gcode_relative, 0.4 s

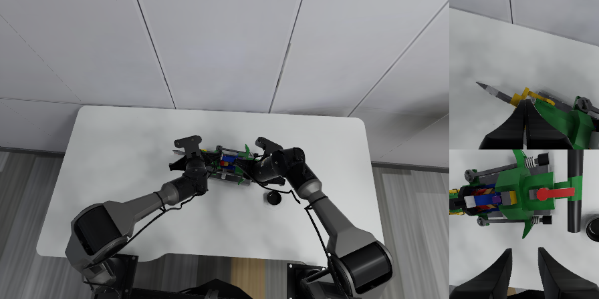R 295 -107 166, 8 33 -94, -25 -91 -34, 29. L 381 81 126, 64 18 -75, 29 -96 3, 0. Camera 58 -45 958, 38 3 -92, 5 -100 -1

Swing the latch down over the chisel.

T1 G91 G1 X0.0 Y0.0 Z0.0 A0.0 B0.0 C0.0 S29.8
T2 G91 G1 X0.0 Y-0.3 Z-3.5 A0.0 B-0.1 C-0.4 S0.0
